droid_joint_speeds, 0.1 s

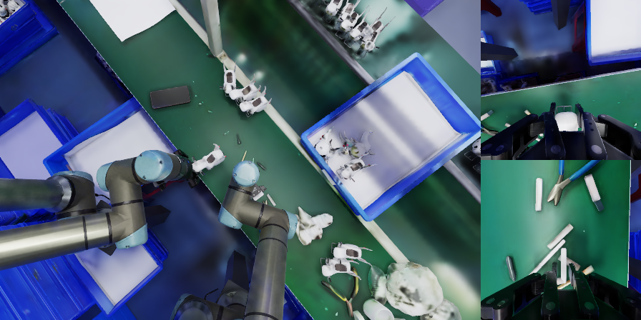R joints 101 -75 122 -138 -90 -55, 444 -79 24, 0 0 -100, -92 38 0, 23. L joints 42 -99 131 -132 -88 -17, 380 96 136, 15 -9 -98, 51 86 0, 36. Camera 376 -88 1014, 13 6 -99, 51 -86 1

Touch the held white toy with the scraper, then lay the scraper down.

[0.00, 0.02, 0.01, -0.04, 0.00, 0.00, 0.73, 0.00, 0.00, 0.00, 0.00, 0.00, 0.00, 1.00]
